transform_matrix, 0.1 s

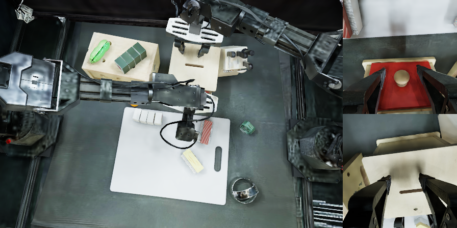R 252 -37 122, 1 0 -100, -17 -99 0, 41. L 124 -45 51, 26 -1 -97, 6 100 0, 47. Camera -104 -3 728, 25 2 -97, 8 -100 0
right matrix: 0.985 -0.172 0.011 0.252 -0.172 -0.985 -0.003 -0.037 0.011 0.001 -1.000 0.122; gripper: 0.041
left matrix: -0.965 0.057 0.258 0.124 0.056 0.998 -0.010 -0.045 -0.258 0.005 -0.966 0.051; gripper: 0.047

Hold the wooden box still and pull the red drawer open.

right matrix: 0.986 -0.164 0.001 0.250 -0.164 -0.986 -0.010 -0.037 0.002 0.010 -1.000 0.114; gripper: 0.042
left matrix: -0.965 0.050 0.258 0.129 0.049 0.999 -0.009 -0.045 -0.258 0.004 -0.966 0.054; gripper: 0.033
